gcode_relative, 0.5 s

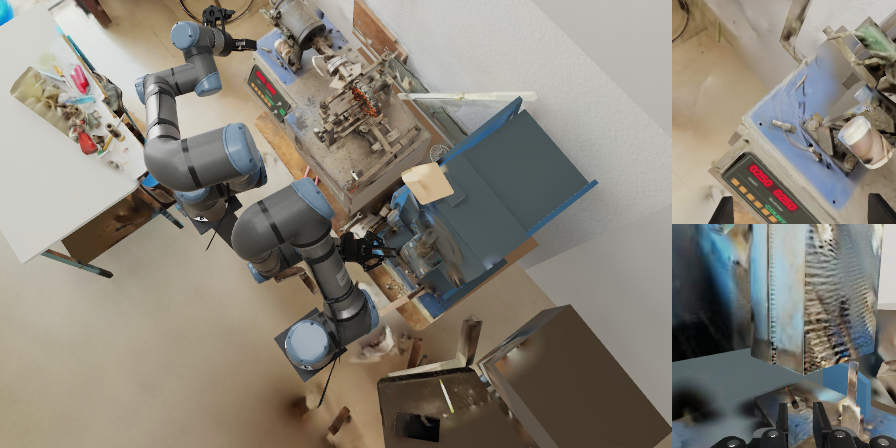R 370 -204 -3, 77 -64 -5, -64 -77 0, 20. L 362 568 159, 50 7 -86, 68 -66 33, 88. Camera 42 -352 1831, 13 17 -98, 80 -59 0

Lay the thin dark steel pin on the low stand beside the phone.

T1 G91 G1 X14.7 Y-13.9 Z-1.6 A1.0 B1.5 C5.2 S19.9
T2 G91 G1 X0.0 Y-0.1 Z-0.7
